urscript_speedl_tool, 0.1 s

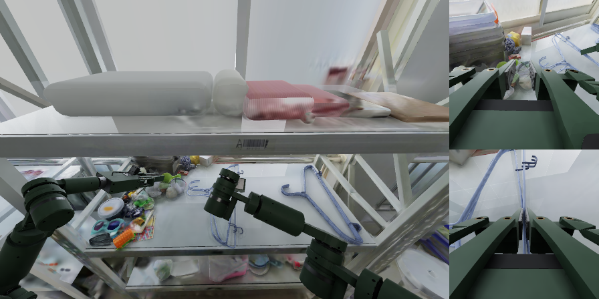R 51 569 509, 11 81 58, 98 0 -18, 4. L -291 471 492, 40 57 72, 87 0 -49, 26. Base. Camera 622, 0 55 83, 100 0 0

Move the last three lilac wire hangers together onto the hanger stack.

speedl(in_tool([0.023, 0.053, -0.001, 0.00, 0.00, 0.00]), a=5) # right
rq_move(255) # right
speedl(in_tool([0.000, 0.000, 0.000, 0.00, 0.00, 0.00]), a=5) # left
rq_move(176) # left
set_base([0.000, 0.000, 0.01])
